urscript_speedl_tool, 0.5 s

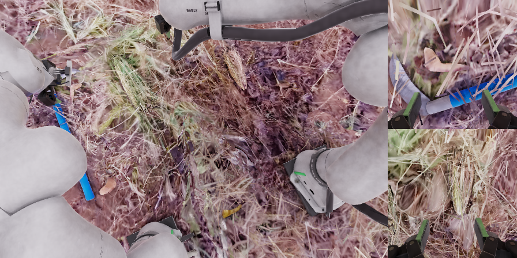R -55 735 490, -5 100 0, 80 4 60, 73. L -501 877 327, 0 100 -2, 10 -2 -99, 91. Camera 933, 0 98 20, 100 0 0

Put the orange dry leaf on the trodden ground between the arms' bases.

speedl(in_tool([0.006, 0.004, 0.018, 0.00, 0.01, 0.00]), a=5) # right
rq_move(53) # right
speedl(in_tool([0.000, 0.000, 0.000, 0.00, 0.00, 0.00]), a=5) # left
rq_move(0) # left
